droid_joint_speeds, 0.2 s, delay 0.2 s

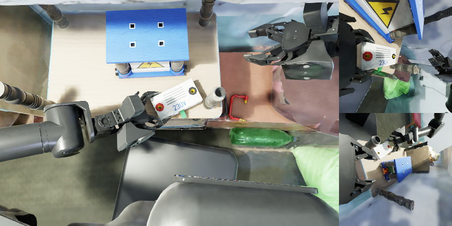R joints -51 -69 55 -116 -56 31 44, 442 -145 194, 17 80 -58, 98 -20 0, 60. L joints -71 74 -123 -134 53 0 10, 300 81 33, 42 -76 -50, -87 -49 0, 80. Camera 168 55 730, 16 1 -99, 5 -100 0

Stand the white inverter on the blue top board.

[0.00, 0.00, 0.00, 0.00, 0.00, 0.00, 0.00, 0.43, -0.25, 0.26, 0.08, -0.34, 0.18, 0.32, -0.07, 0.37]
